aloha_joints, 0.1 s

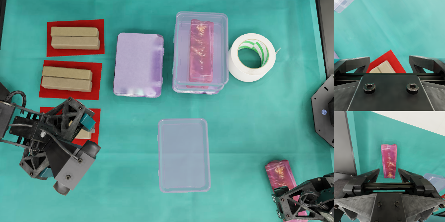R joints 45 -6 46 -1 50 -58, -184 -289 57, 0 0 -100, -25 97 0, 64. L joints -17 -13 46 -1 40 21, -82 174 97, -8 -29 -95, -81 57 -11, 64. Camera -134 10 680, 21 -3 -98, 0 -100 3
[-0.295, -0.232, 0.800, -0.022, 0.697, 0.370, 0.99, 0.787, -0.109, 0.810, -0.010, 0.869, -1.009, 0.99]

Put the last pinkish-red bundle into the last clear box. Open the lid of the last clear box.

[-0.320, -0.218, 0.824, -0.033, 0.546, 0.528, 0.99, 0.787, -0.109, 0.810, -0.010, 0.869, -1.009, 1.00]
